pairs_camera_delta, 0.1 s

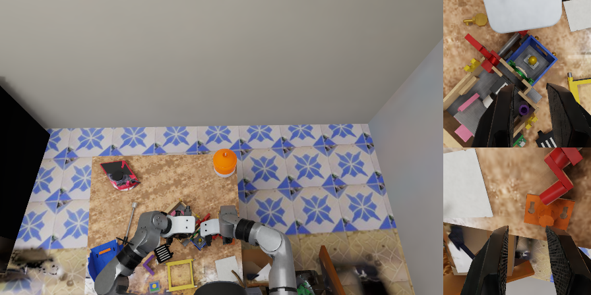R 21 315 1051, 1 63 78, -7 -77 63, 26. L -109 273 984, 50 38 78, 0 90 -43, 22. Camera 1146, 2 -44 -90

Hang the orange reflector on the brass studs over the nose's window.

R: position x=-1 y=-9 z=+12 rotation rx=+11.8 ry=+11.8 rz=-4.1 grip=+1 | L: position x=-2 y=-2 z=-1 rotation rx=+0.2 ry=-0.4 rz=-0.9
